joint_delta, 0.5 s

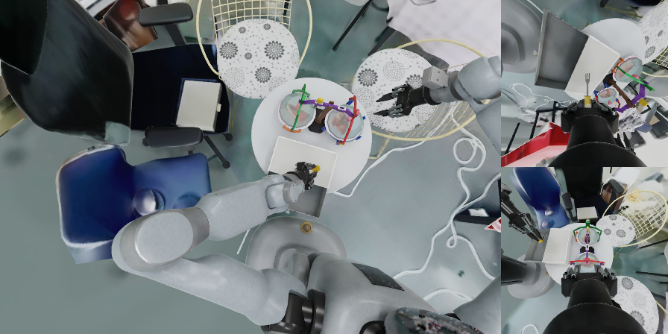R joints 50 67 -86 62 58 -28 -66, 603 -22 269, 1 41 -91, 100 -5 -1, 44. L joints 91 36 -36 -135 106 -8 2, 373 127 189, 42 -49 -77, 89 37 25, 19. Camera 221 327 1141, 12 2 -99, 20 -98 0

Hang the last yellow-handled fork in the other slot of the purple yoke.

R500500500500500500500501 L477366575492545594599481
